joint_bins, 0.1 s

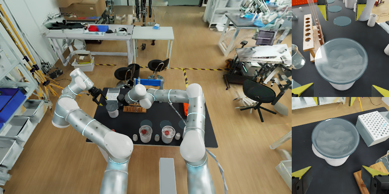R joints -114 14 -3 83 -79 59 85, 752 317 174, 19 54 -82, 94 -34 0, 75. L joints 102 63 33 54 29 -1 44, 805 485 170, -19 -55 -81, -94 34 -1, 76. Camera -98 51 1269, 67 2 -75, 4 -100 0

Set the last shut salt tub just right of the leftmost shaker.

128 129 128 128 128 128 128 228 128 129 128 130 128 129 128 230
